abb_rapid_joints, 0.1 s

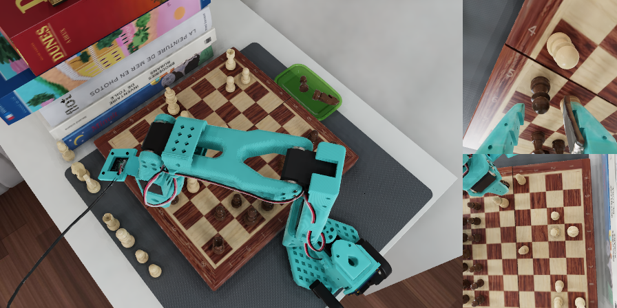R joints -35 5 5 77 -88, 179 110 60, 7 3 -100, 57 -82 2, 18. Camera -26 180 559, 34 -29 -89, -64 -77 1
MoveAbsJ [-35.0,4.9,4.7,77.2,-87.5], vmax, fine, tool0;
g_MoveTo 17.6;

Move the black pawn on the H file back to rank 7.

MoveAbsJ [-34.2,6.1,5.7,75.5,-88.2], vmax, fine, tool0;
g_MoveTo 17.8;
